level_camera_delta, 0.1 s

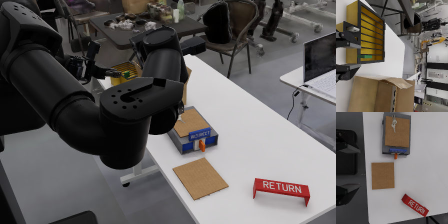R 15 478 740, 24 96 11, 41 0 -91, 61. L -246 665 1313, 70 41 59, 65 0 -76, 31. Camera 761, 0 56 83, 100 0 0

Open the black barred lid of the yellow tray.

R500500500500500500499 L509507506511500488499
